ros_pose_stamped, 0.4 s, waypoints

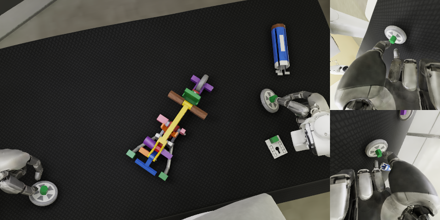R 414 -331 55, 51 50 -70, -7 84 54, 26, tips -43 -79 196, -40 -114 196, -20 -77 100, 0 -78 94, 18 -84 82. L 349 389 70, -49 -16 -86, 87 -13 -47, 22, tips -42 81 193, -41 111 193, -22 77 101, -3 78 96, 16 84 85. Camera 239 62 940, 25 -6 -97, -24 -97 0
right_pose: {position: {x: 0.4145, y: -0.3312, z: 0.0551}, orientation: {x: 0.043, y: 0.921, z: 0.283, w: 0.264}}
right_gripper: {position: 0.0263}
right_thumb: {thumb_x: -0.0430, thumb_y: -0.0794, thumb_z: 0.1957}
right_index: {index_x: -0.0403, index_y: -0.1135, index_z: 0.1962}
right_middle: {middle_x: -0.0202, middle_y: -0.0770, middle_z: 0.1002}
right_ring: {ring_x: -0.0004, ring_y: -0.0784, ring_z: 0.0944}
right_little: {little_x: 0.0176, little_y: -0.0844, little_z: 0.0819}
left_pose: {position: {x: 0.3492, y: 0.3894, z: 0.0703}, orientation: {x: -0.711, y: -0.650, z: 0.245, w: 0.110}}
left_gripper: {position: 0.0218}
left_thumb: {thumb_x: -0.0425, thumb_y: 0.0807, thumb_z: 0.1926}
left_index: {index_x: -0.0412, index_y: 0.1106, index_z: 0.1926}
left_middle: {middle_x: -0.0221, middle_y: 0.0769, middle_z: 0.1014}
left_ring: {ring_x: -0.0034, ring_y: 0.0783, ring_z: 0.0962}
left_little: {little_x: 0.0160, little_y: 0.0837, little_z: 0.0849}

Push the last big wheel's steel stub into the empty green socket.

right_pose: {position: {x: 0.4267, y: -0.3178, z: 0.0381}, orientation: {x: 0.042, y: 0.922, z: 0.282, w: 0.264}}
right_gripper: {position: 0.0297}
right_ring: {ring_x: -0.0005, ring_y: -0.0784, ring_z: 0.0943}
right_little: {little_x: 0.0177, little_y: -0.0843, little_z: 0.0820}
left_pose: {position: {x: 0.3492, y: 0.3891, z: 0.0703}, orientation: {x: -0.711, y: -0.650, z: 0.245, w: 0.110}}
left_gripper: {position: 0.0238}
left_thumb: {thumb_x: -0.0425, thumb_y: 0.0808, thumb_z: 0.1926}
left_index: {index_x: -0.0411, index_y: 0.1105, index_z: 0.1926}
left_ring: {ring_x: -0.0035, ring_y: 0.0784, ring_z: 0.0960}
